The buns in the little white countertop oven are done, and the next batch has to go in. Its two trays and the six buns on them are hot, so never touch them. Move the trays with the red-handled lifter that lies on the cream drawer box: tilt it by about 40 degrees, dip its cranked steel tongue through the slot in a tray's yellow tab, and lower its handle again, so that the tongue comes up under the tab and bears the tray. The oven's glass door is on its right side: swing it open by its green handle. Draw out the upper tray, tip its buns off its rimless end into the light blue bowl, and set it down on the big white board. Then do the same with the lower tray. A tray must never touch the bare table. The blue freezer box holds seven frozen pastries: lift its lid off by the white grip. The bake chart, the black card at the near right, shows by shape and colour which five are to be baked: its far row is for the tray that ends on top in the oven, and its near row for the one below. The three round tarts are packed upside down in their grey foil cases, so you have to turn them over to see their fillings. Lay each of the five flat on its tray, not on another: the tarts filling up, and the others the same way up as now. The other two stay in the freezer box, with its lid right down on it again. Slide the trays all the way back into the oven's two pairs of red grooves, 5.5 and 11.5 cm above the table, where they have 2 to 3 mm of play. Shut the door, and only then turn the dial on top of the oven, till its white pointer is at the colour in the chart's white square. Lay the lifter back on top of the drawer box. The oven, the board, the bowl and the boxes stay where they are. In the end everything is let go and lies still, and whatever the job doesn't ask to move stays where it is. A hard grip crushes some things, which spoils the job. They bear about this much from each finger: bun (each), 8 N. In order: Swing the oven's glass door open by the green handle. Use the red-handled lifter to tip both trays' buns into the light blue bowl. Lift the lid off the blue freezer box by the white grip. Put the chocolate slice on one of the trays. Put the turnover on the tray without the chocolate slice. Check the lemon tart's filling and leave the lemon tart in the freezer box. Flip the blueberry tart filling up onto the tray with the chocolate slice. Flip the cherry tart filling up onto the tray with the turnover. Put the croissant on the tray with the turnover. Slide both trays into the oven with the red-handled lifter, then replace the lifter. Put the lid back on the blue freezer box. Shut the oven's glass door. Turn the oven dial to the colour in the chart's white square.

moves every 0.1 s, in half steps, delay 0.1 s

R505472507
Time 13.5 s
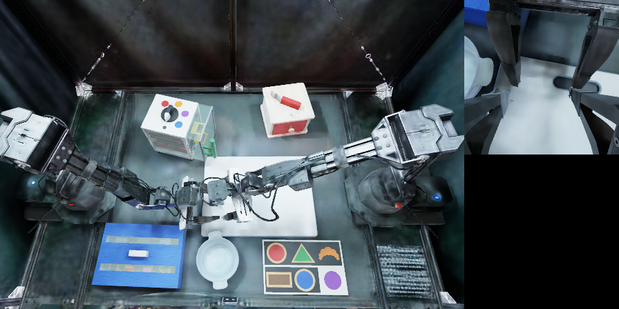C566 R488699302444582491517501401061 L488701302591541501501496600061

R510442514502504502500
R505438517501504504500
R497436538504508511484 L496480499502502502469
R493440560506514513484 L492460499501502504469
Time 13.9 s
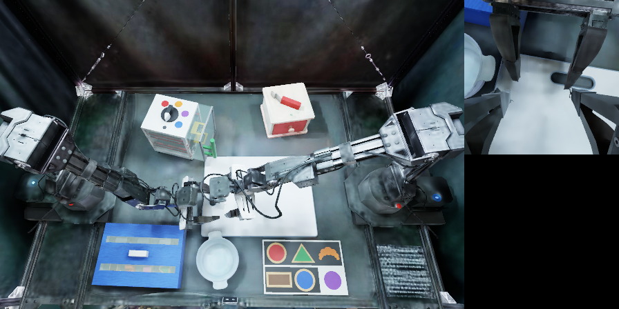C566 R490694304445583493515502401055 L488701302591542501501495600049

R496438577508518514491 L491440496502504502482
R498450585508518514500 L503454494504508509500
R500462587507518516500 L518472493510512514500
R498466589509520516500 L532480492511516516500
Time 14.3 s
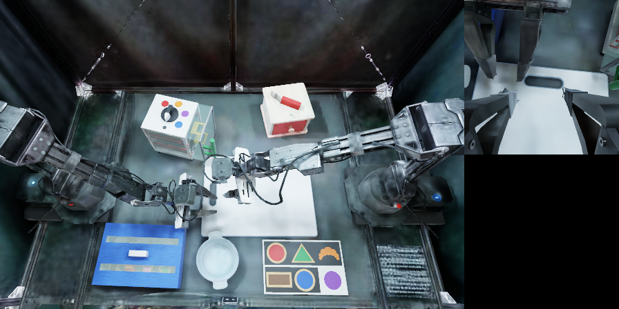C566 R490687318440580502505507400046 L487695301588548498507492599031

R497472560506514513500 L529478497506510509500
R501472559508512514500 L530482502507510507500
R504472566508514514500 L534482504510512510500
R507468585509518516500 L536488505512514514500
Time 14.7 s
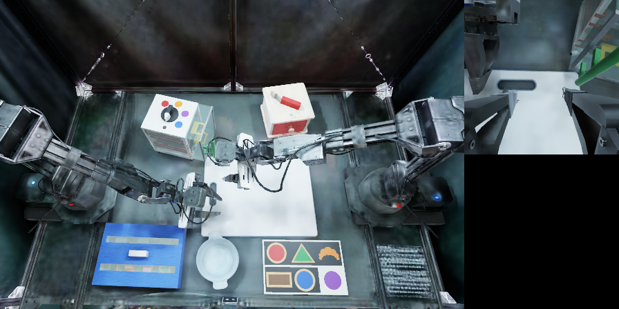C566 R491685329436576511495511401046 L491694300583555494516487598031

R505474562506512511500 L529488506506508509500
R507470560508512514500 L529488509506510509500
R512470565508512514500 L529488509510514510500
R516464580509514518500 L530488514514516513500
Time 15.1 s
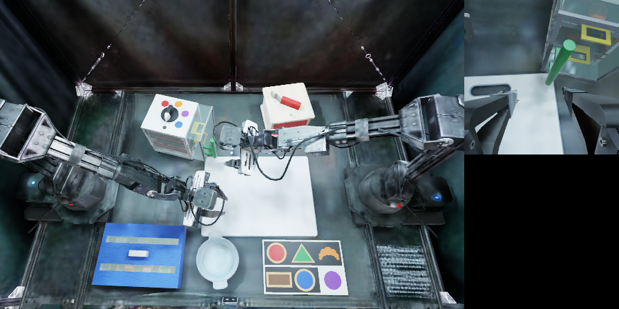C566 R493683340433571519487514402046 L494694300577563490525484595031

R511472563506512513500 L524488511509510508500
R514470557506512513500 L524486515508510510500
R521470563508512514500 L525484517510512512500
R524464578509514516500 L526482523512514512500
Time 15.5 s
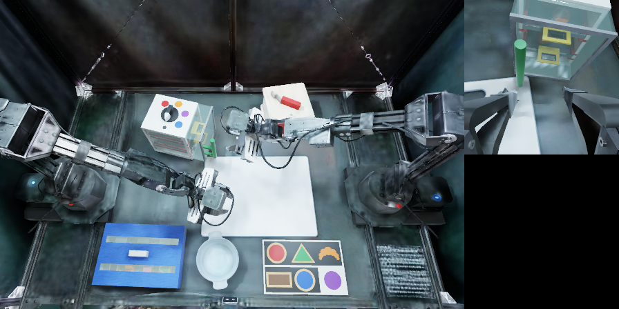C566 R496680352430566527478516404046 L497694302571570489534480592031

R520472559508510514500 L521482518509510508500
R522472555508510514500 L519478520509510508500
R528470558508510514500 L518478524510512510500
R536464570509512516500 L521476530512514512500
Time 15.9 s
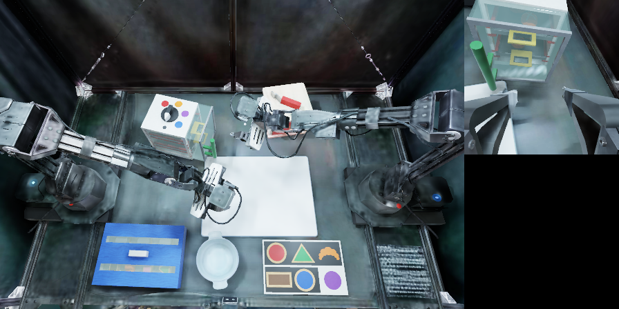C566 R501676364428560535470518407046 L498693305563577488544478587031

R527472554506508511500 L518480524509510508500
R530474548506508513500 L515476527509510508500
R537474552506508513500 L513474529510512510500
R547470564507510516500 L513470537512514514500
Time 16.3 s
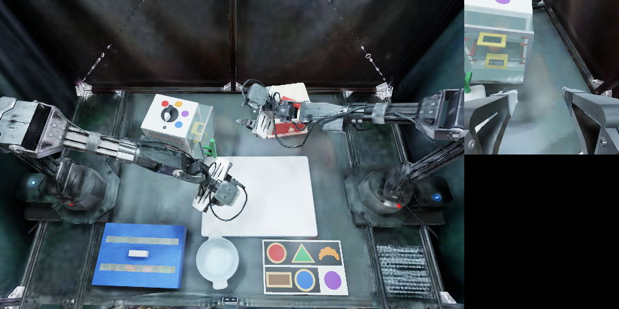C566 R506674372426555540464519408046 L499691308556582488552477582031

R536476547506508511500 L513476531509510508500
R539478540504506511500 L510472532509510508500
R548478539504504513500 L508470536510512512500
R563476553504506513500 L506466544512514514500
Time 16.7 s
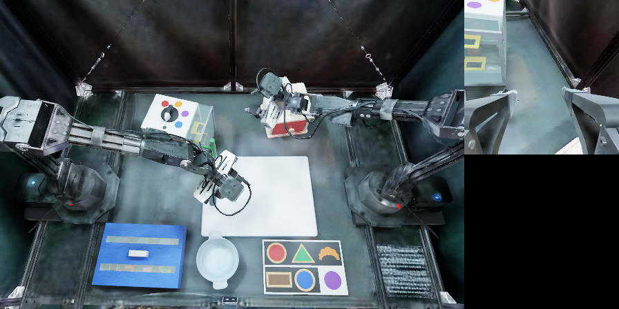C566 R513672380425549544459518411046 L499689313547587489561477576031

R548482539504504509500 L506470534508508510500
R550488526503502507500 L504468535508508510500
R558494517499500508500 L499464538508512512500
R576496528496502509500 L495462550510514514500
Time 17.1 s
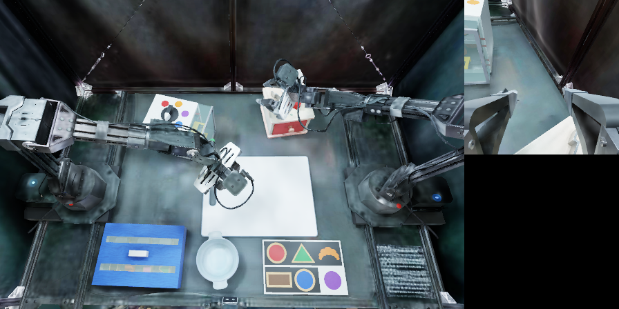C566 R523670386424545546456516412046 L498686318538592491568479570031

R553494520499502506500 L501468541506506509500
R553502508495500503500 L497466538506508511500
R562510495491498504500 L492460543508510514500
R580514499489500504500 L486454552511512516500
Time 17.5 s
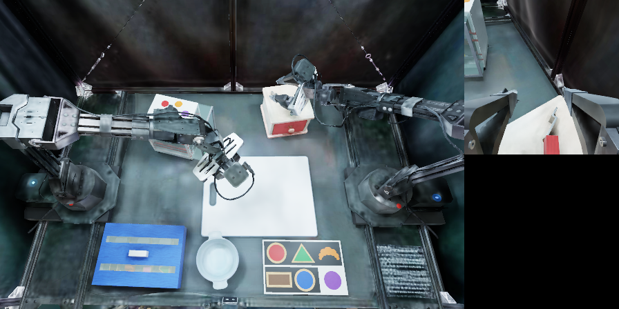C566 R534671388423545545455512411046 L496683325528596493575483564031

R557508502493502503500 L492464541508506510500
R551514489488500500500 L488462541506508511500
R553522475484498501500 L483456546505510515500
R565526478482500501500 L478452553507510518500
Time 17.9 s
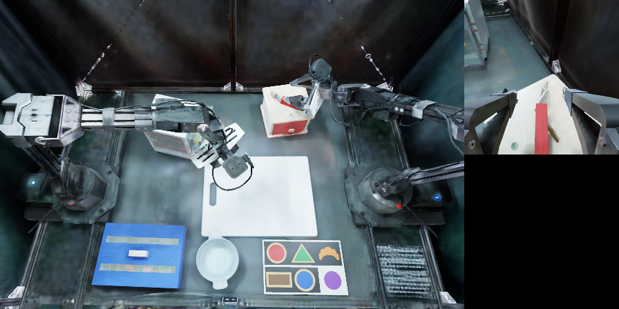C566 R545674387422547542455505411046 L492679332517598496580488558031

R552520483486502499500 L484458544506506511500
R526510491492500499500 L485462536504504509500
R507504495 L486462532502504509500
R502502498 L486464532502504509500
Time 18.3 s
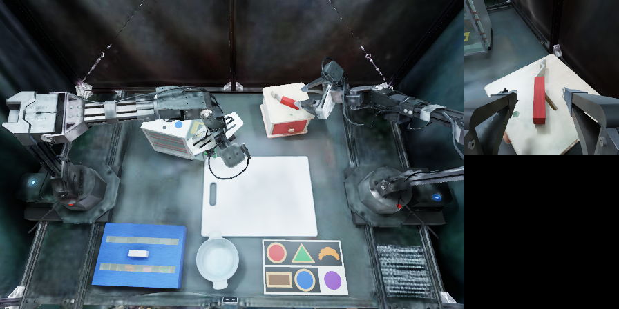C566 R551676385423550539455500411046 L488674338508600498583494555031

L489468528503502507500
L492472523501502504500
L492474519
L494476519502502502500
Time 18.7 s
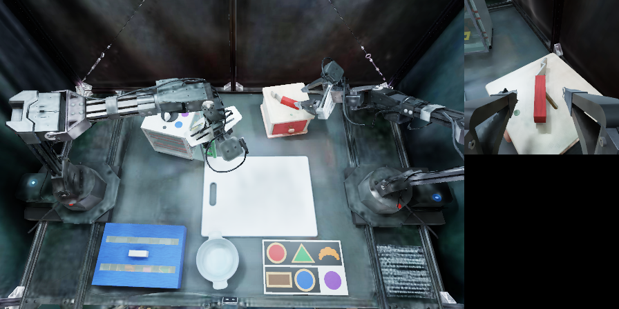C566 R551676385423550539455500411046 L486672341502600499585499553031

L497474518
L495474517502502500500
L495478515502502502500
L500478512
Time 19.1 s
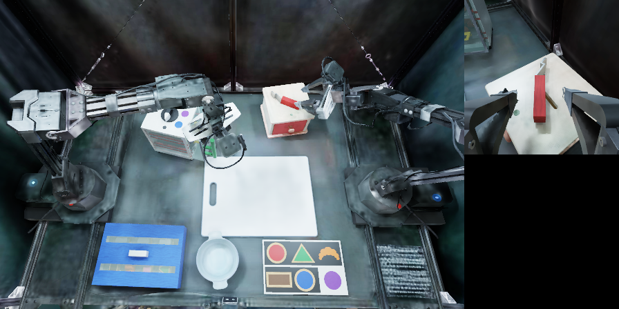C566 R551676385423550539454499411046 L484670343499600500585501552031

L502482509
L502484509
L503486507
L503486507
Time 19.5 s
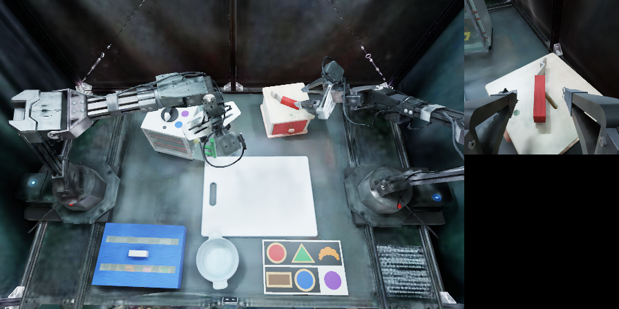C566 R551676385423550539454499411046 L484669344499600500585501552031

L503486505
L502490502
L502492500
L500494500
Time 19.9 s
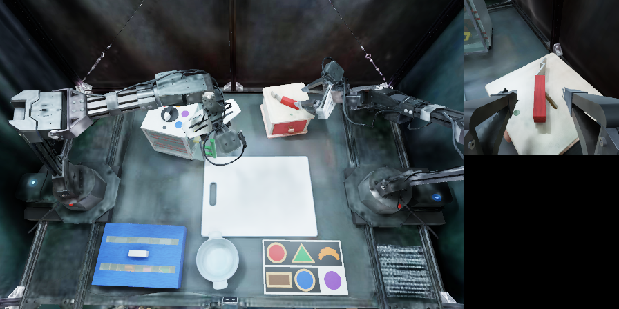C566 R551676385423550539454499411046 L485668344500600500585500552031

L500494500
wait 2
R483526503 L498518498
R466550506498498500500 L500540500
R467552500 L496544497
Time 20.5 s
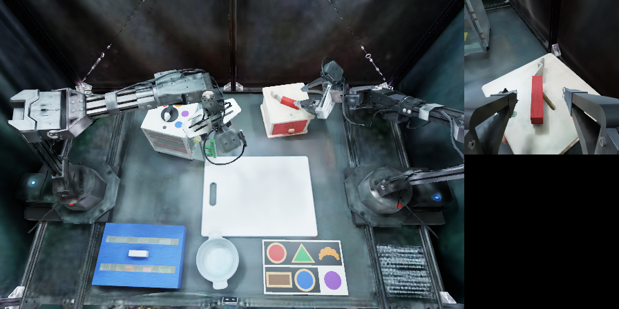C566 R550679387423550540454500411046 L485670345501600500585499552031

R467538504498498500500 L494546497498498502500
R469528515502500500500 L494550497
R469528515 L498540498500496502485
R469524515 L502526502500494502485
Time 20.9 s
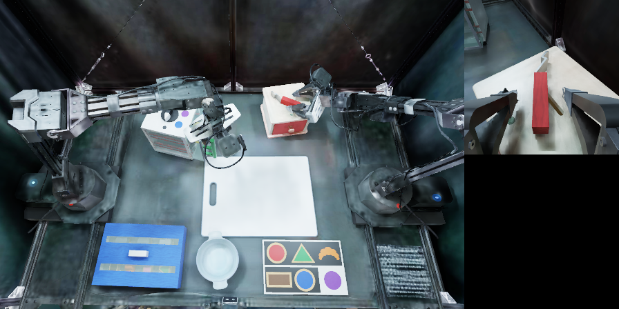C566 R545686388423550539454499411046 L486675345503600500585498552025

R484512507 L509520504497488504492
R498500500500500502500 L517520507497484504500
R502498498 L529516518496478501500
L538512523496474499500
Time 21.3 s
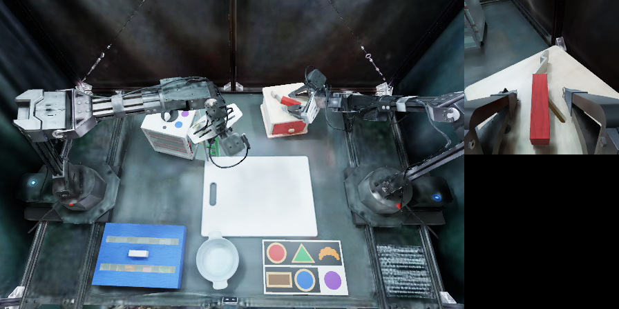C566 R543688389423550539454499411046 L488676346503600499581498559017

R501500496 L547512533492468499500
L551510542493464497500
R499500496 L553510553491460494500
L550510558491460492500
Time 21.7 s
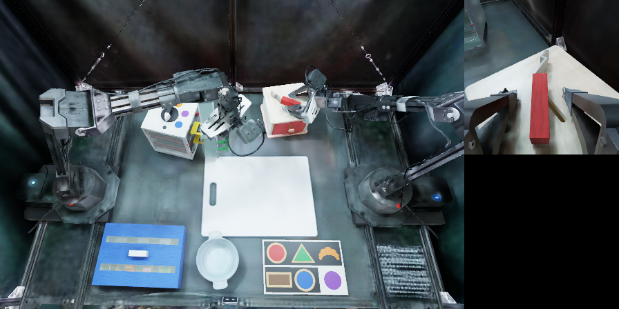C566 R543688389423550539454499411046 L497676352507600496567499574017

R500498498502500500460 L545508563490460488500
R500498498502500500460 L540506569490460488500
R500498498502500500469 L533506573490458486500
R498498500500500500485 L529506575491458484500
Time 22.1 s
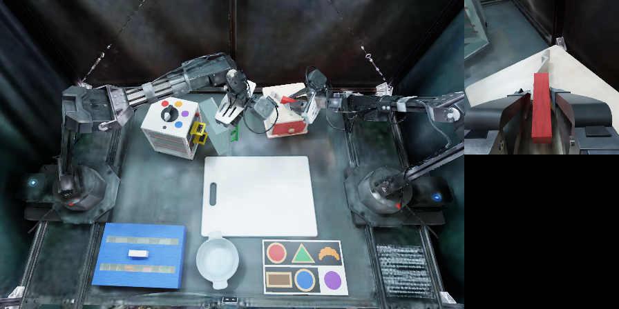C566 R544688388423550540454499411016 L504676364516598493547499588017

R498500500500500500485 L521504575491460482500
R500500500500500500485 L514504578493460482500
L506504576493462480500
L501504573495462481500
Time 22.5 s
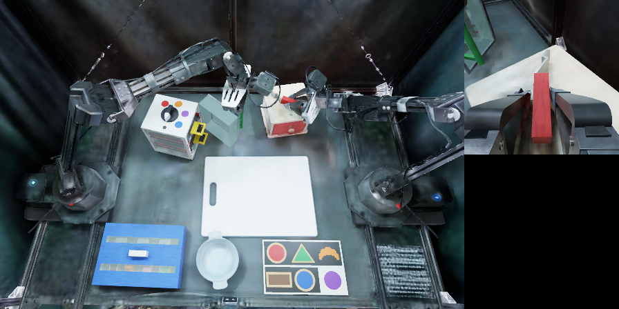C566 R544688388423550540454499411016 L507676377529596494525499597017

R500478500 L494506564495466481500
R498460500 L490504555497470483500
R500434502 L488498544499474486500
R497416507 L488494534498478487500
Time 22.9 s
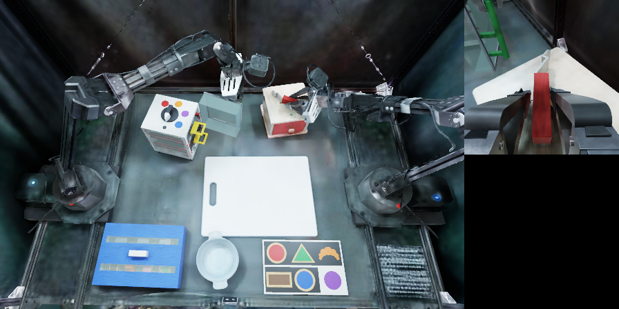C566 R544683387423550539453496412016 L506677387539592498507499600017

R496438509506498499490 L488496520500486492500
R498464512509498498490 L491494515499490494500
R500486510 L492494513499490494500
R498488510 L492496509499492496500
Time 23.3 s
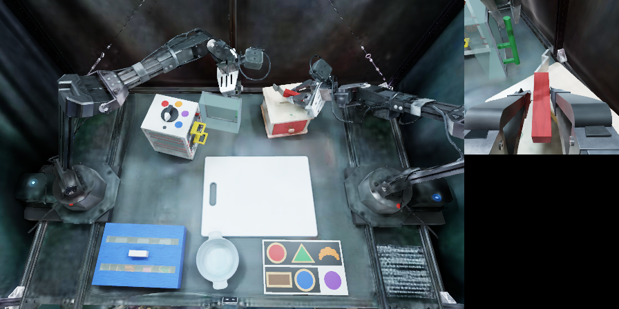C566 R544677387423551538455499411016 L505677390543590500501500600017

R498490512 L493496507500494498500
R498490512 L493496503
R498492510 L496498501
R501496506 L496476499
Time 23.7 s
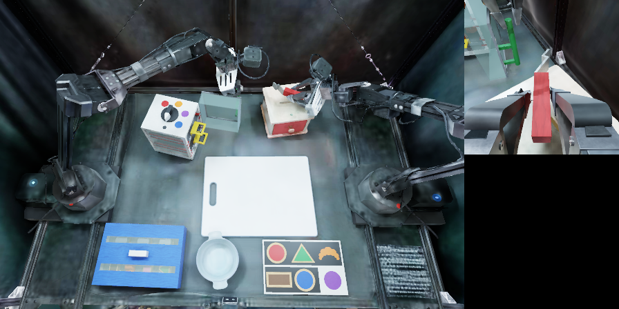C566 R543675388423550539454499411016 L504677391543590501499500600017

L496460499
L500458500
L502456498
L502462500
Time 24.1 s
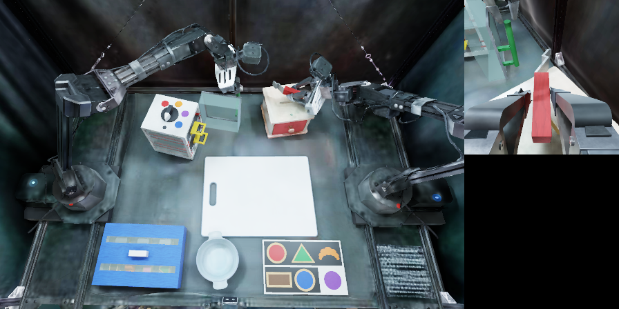C566 R543675388423550539454500411016 L504673391543591501498500600017

L502462500
L504464499
L504468499
L504472501
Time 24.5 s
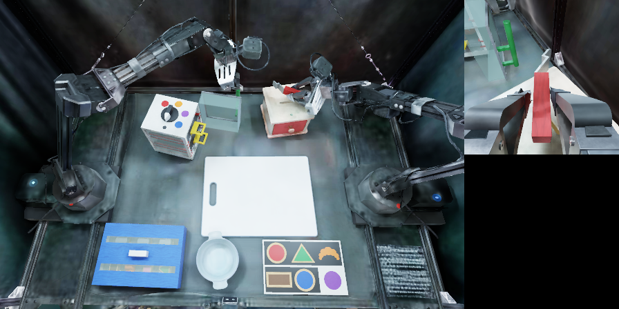C566 R544675388423550540454500411016 L503668391543590501498500600017

L504474499
L502476498
L505486497
L504488499
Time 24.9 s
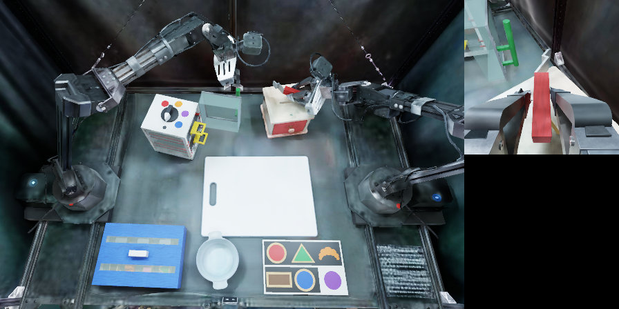C566 R544675388423550540454500411016 L503665391543590501498500600017

L504492499
L504496499
L504496499
L504498499
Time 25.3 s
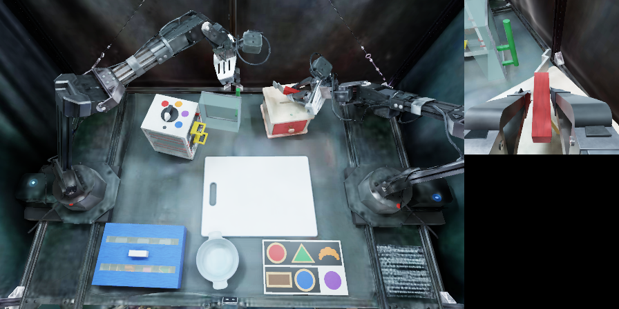C566 R544675388423550539454500411016 L504664391543590501498499600017

L504498499
hold
L503502496
L501504496
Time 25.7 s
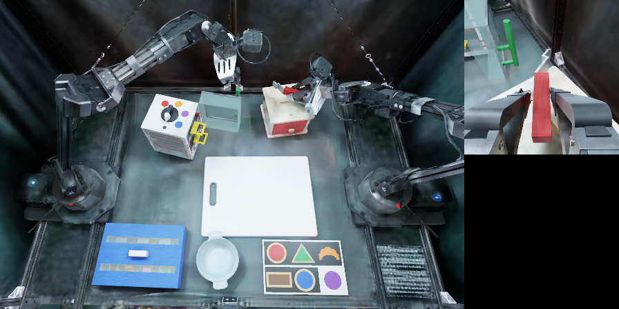C566 R544675388423550539454500411016 L504663391544590502498499600017

L500504500
L500504498
L500504500
hold
L500504498
L508508469495502503524
L513508439495502505524
L513510443495502503513
L511506433495504503500
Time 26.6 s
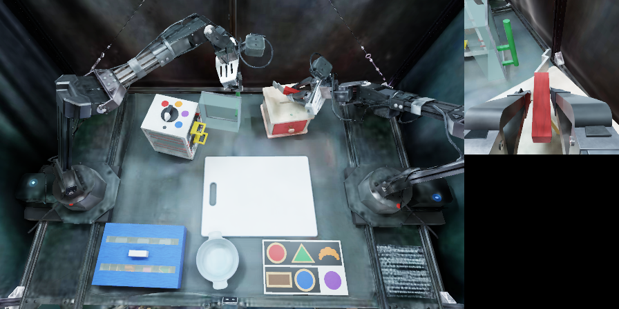C566 R544675388423550539454500411016 L506666384542591499499502600040

L507496430495502503500
L505498420495502505500
R494492509507500497490 L506498414495502505500
R489486516513500494490 L502500411495502505500
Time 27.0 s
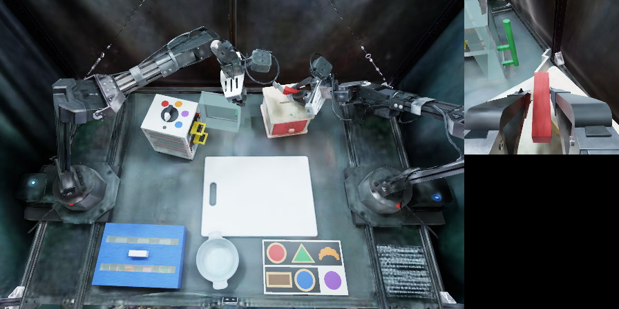C566 R544675389423550540454500411016 L508667372539592495499505600040

R483482523520500493490 L500500413495502505500
R485486514513498494490 L496498444
R483484517516498493490 L494498446498500502500
R480478523523498488490 L489500437497500504500
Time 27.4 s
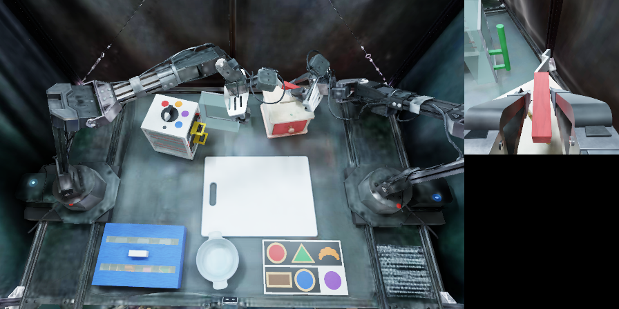C566 R542672392425549545454510412016 L509668359536593493500508600040

R473470527527498487490 L488502422497502506500
R479480516518498491490 L493500440
R479478516518500491490 L489500441499502504500
R474474522523500488490 L485502438497500506500
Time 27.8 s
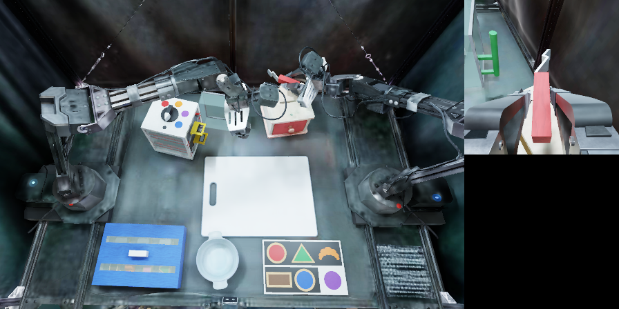C566 R539669396428548551455524414016 L508669348533594491500510600040

R468468520527498487490 L482504423497500506500
R477476514518498491490 L486502443
R477478512518498491490 L482502444499502504500
R473474513521498488490 L477506439499500506500
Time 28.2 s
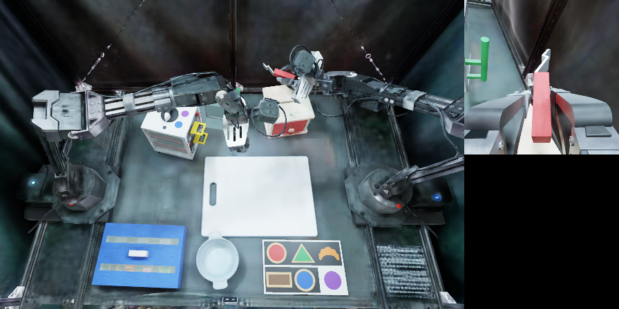C566 R535665400431546556458538418016 L506671337530595489500512599040

R467466514525498484490 L473508426499500508500
R472476507518498489490 L480504445
R475474505518498489490 L478506445499504504500
R471474505519500485490 L470508444499502506500
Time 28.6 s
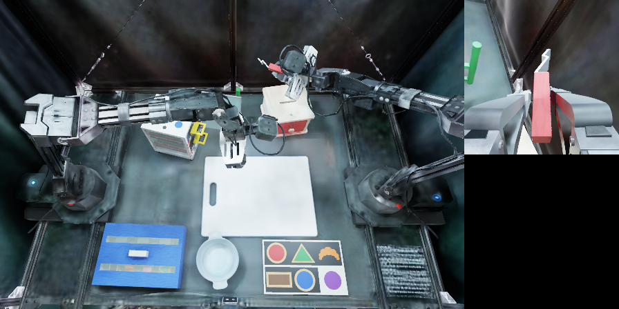C566 R531661402434544561462551423016 L503672326527596488500513599040

R463468503523498484490 L464510430499500508500
R469478500516498489490 L475506447
R470478498517496487490 L473508448499502504500
R466476496519496483490 L463512446501502506500
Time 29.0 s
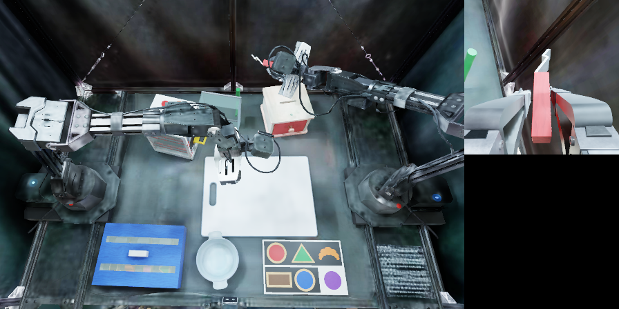C566 R526657403438543565467561428016 L499673316523596487500514599040

R459474492524496480490 L455512435501502506500
R469478492517496487490 L469508449
R469478490515496486490 L466510453501502504500
R468480488518496481490 L458514453501500506500
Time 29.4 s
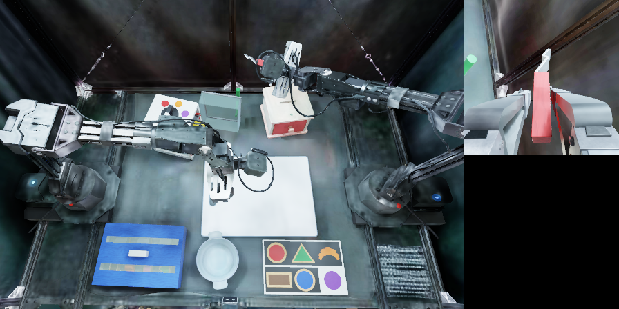C566 R521654402441543568476572435016 L493675306520597486500514599040

R461480481518494479490 L448514441500502508500
R467482482513494486490 L462510454501504506500
R469486480511494486490 L459512458503502507500
R466488477513494482490 L451516456503500507500
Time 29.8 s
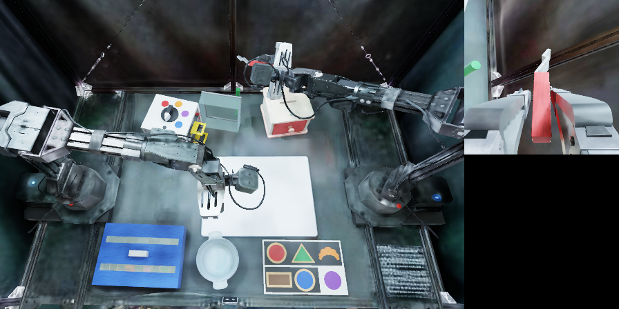C566 R516653399444544570487579440016 L487677297517598486501514599040

R459486470517492477490 L441518446503502507500
R468488474511494484490 L457514459503504507500
R471492472509494485490 L454516465503502507500
R471492470512492482490 L443518465503500507500
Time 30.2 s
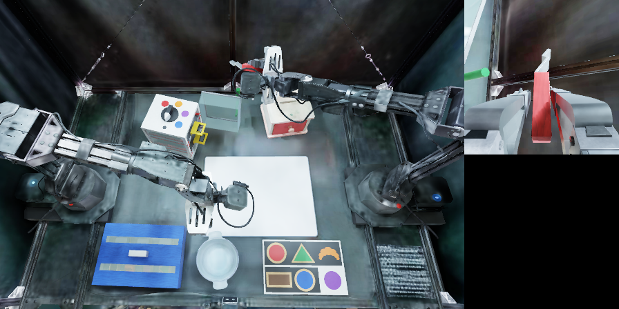C566 R511653395446546571499584445016 L479678288513598487501513599040

R464496463513490476490 L433520455505502507500
R469494468509492483490 L451516467505504507500
R473496469507492485490 L451518470505504507500
R472498464510490481490 L440522473505502507500
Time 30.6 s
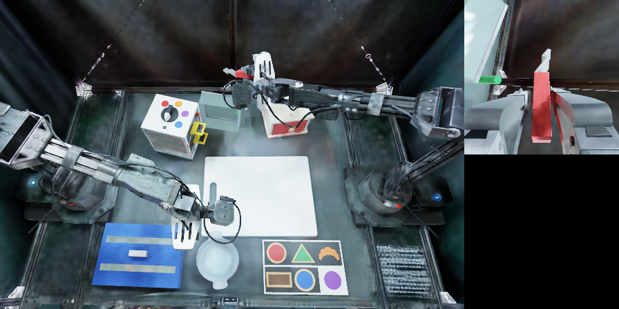C566 R506654390449549571512586450016 L471680281510599489501511599040

R467502457510488478490 L427524466505502507500
R472498464507492485490 L448518476505502507500
R474498465507492485490 L445520480505502507500
R475502461510488481490 L436524482507502507500
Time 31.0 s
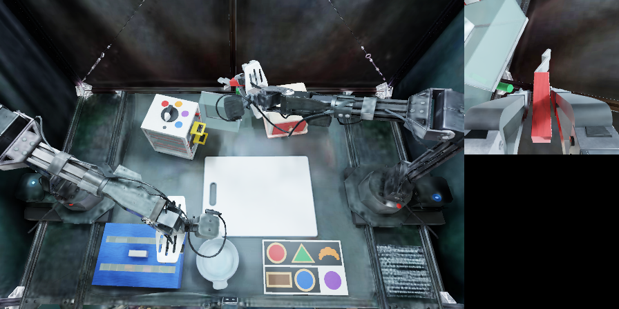C566 R501656384451552570525585454016 L462683275507599490501510599040

R470504452510486478490 L421526475507504507500
R477500461507488485490 L442522483505504505500
R477502459507490485490 L443522489507502505500
R477504457508488481490 L434526492509502506500
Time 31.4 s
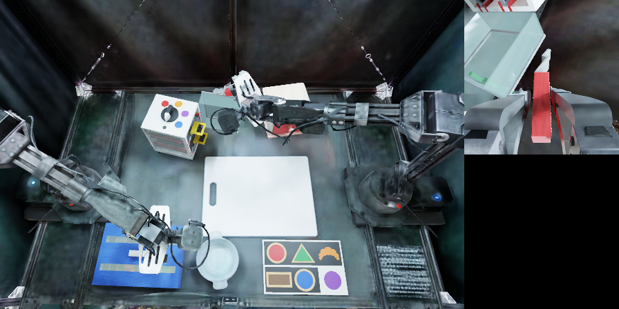C566 R498658377453555568538583459016 L451685271505600492502508600040

R473510448508484477490 L419530487509504506500
R479500458505488485490 L442524493507504505500
R481502458505488485490 L441524499507504505500
R483504458507486483490 L436530506509502506500
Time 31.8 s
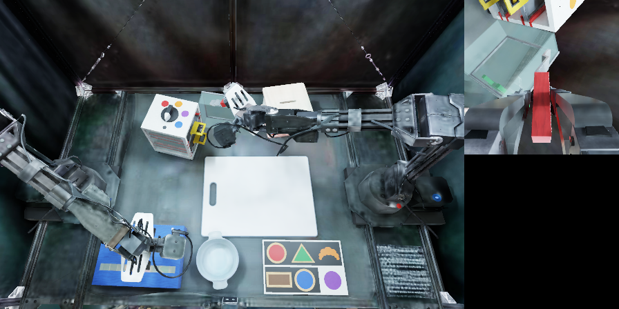C566 R494662370455560567551578465016 L441688268503600495503505600040

R484508456507486483490 L430530503509504506500
R483506458507488485490 L438526503509504504500
R485500463506488487490 L462520507507502503500
R488502467506490489490 L480514508506502503500
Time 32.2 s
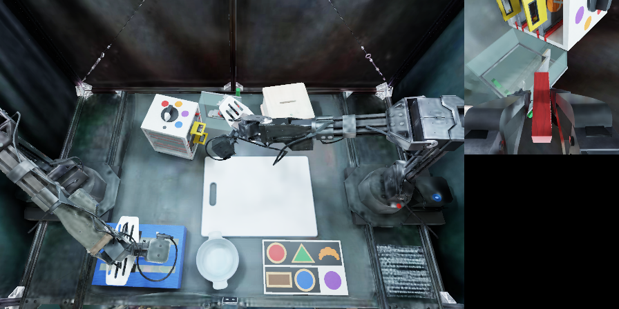C566 R492665364457563565562573471016 L431690267502600497505503600040

R489498470506490491490 L492514511506500503500
R491500474504490491490 L494512511
R492496478503492493490 L494512511
R493494480503494494490 L494512511
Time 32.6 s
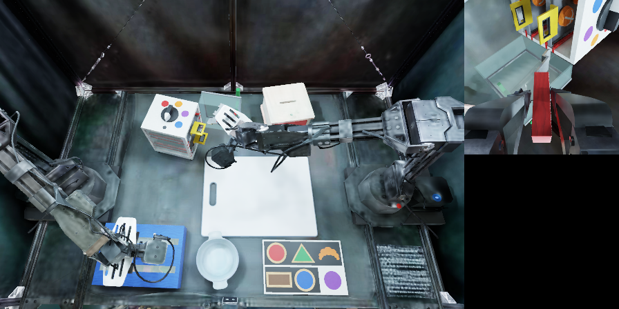C566 R491667360458565564567569474016 L431690267502600498505502600040

R492492480505494497490 L495510507
R492494478505492495490 L497508506
R493492480505492495490 L499506504
R494490487504494499490 L498504502
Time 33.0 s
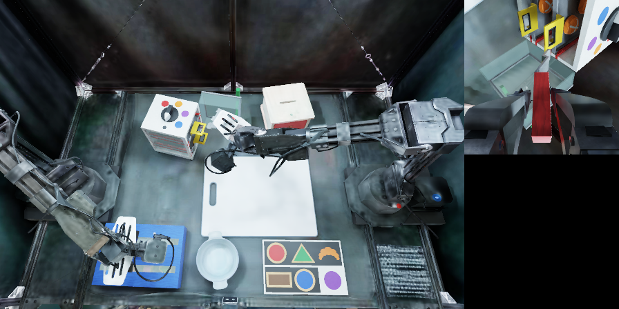C566 R490668357459566563571567477016 L430691268501600499505501600040

R496488491
R497486495
R497490495
R496488497
R497488495
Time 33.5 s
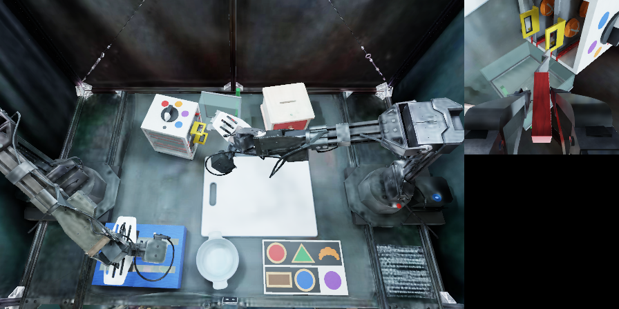C566 R490668357458566563571567477016 L430692268501600500505500600040

R499490496
R499490496
R500492500
R500492500
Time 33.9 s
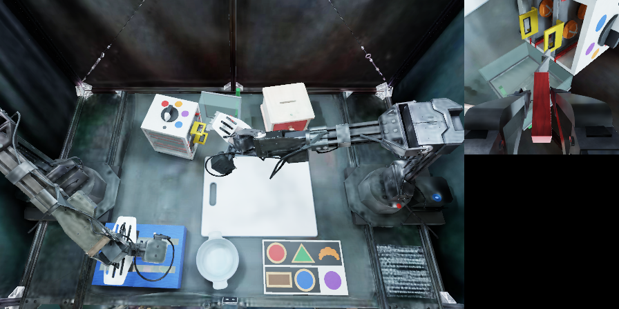C566 R490668356458565563571567479016 L430692268501600500505500600040

R502494500
R500494500
R500494500
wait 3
R498494498496500489490 L506518503500498500500
R495488495494498479490 L509536506500496500500
